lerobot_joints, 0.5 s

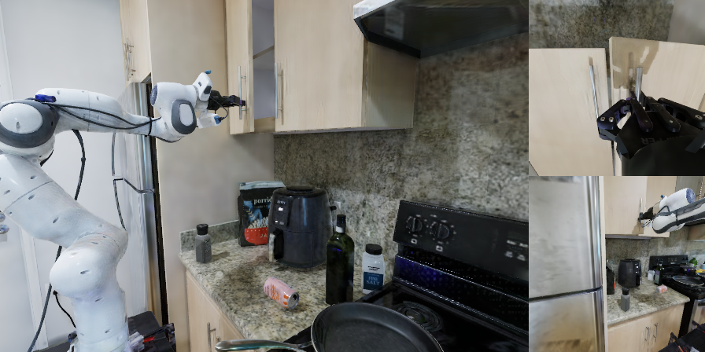R joints -25 -38 34 -127 10 185 8, 549 168 704, 100 5 -1, -5 100 -2, 14. Camera -46 -740 552, 61 78 -13, 79 -62 -2
{"j1.pos": -24.9, "j2.pos": -37.8, "j3.pos": 34.1, "j4.pos": -127.3, "j5.pos": 9.8, "j6.pos": 184.9, "j7.pos": 7.7, "grip.pos": 16}

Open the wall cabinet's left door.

{"j1.pos": -29.5, "j2.pos": -55.7, "j3.pos": 39.6, "j4.pos": -131.7, "j5.pos": 13.3, "j6.pos": 175.0, "j7.pos": 17.1, "grip.pos": 0}
